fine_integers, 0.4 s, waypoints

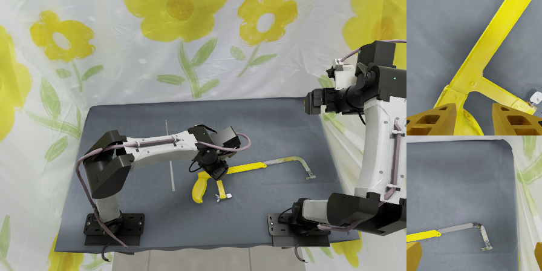R 270 -354 311, 46 0 -89, 1 -100 1, 94. L 172 -36 72, 7 -18 -98, -70 -71 8, 29. Camera -146 -14 872, 50 2 -87, 0 -100 -2
26975,-35390,31056,30479,154,7492,9400,17182,-3582,7160,27787,-11209,1906,2923

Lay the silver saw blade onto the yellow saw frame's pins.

26984,-35389,31069,30476,158,7502,9400,16284,4753,6651,30643,-3386,1006,2950
